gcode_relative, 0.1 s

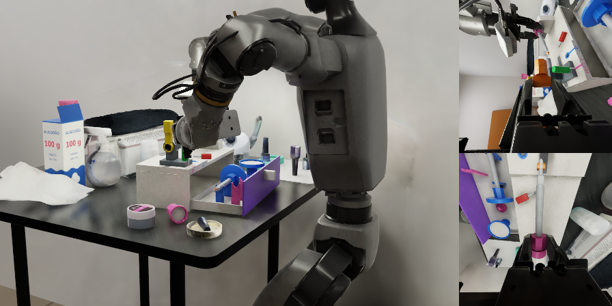R 317 -33 145, 4 -9 -100, 99 16 2, 22. L 255 142 164, 68 -71 -17, -22 2 -97, 28. Camera -322 1008 340, 47 -86 -21, -88 -48 1

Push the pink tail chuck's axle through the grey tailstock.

T1 G91 G1 X0.8 Y0.7 Z0.9 A-0.1 B-0.2 C0.3 S0.0
T2 G91 G1 X0.2 Y-0.8 Z1.1 A-0.2 B-2.5 C0.3 S0.0
